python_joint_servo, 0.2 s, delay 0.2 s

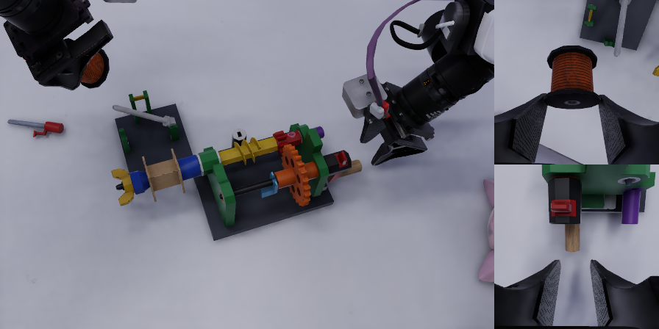R joints 3 121 96 -77 -38 -111, 365 -206 82, -19 61 -77, 94 33 2, 32. L joints -10 114 114 -69 15 49, 425 213 190, 28 -31 -91, -86 -49 -10, 56. Camera 3 12 706, 47 -5 -88, -1 -100 5
right.servo_j([0.048, 2.117, 1.679, -1.343, -0.666, -1.932])
right.gripper.move(0.032)
left.servo_j([-0.183, 1.990, 1.981, -1.211, 0.260, 0.852])
left.gripper.move(0.056)

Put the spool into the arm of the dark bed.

left.servo_j([-0.157, 1.953, 1.901, -1.270, 0.421, 1.007])
left.gripper.move(0.015)
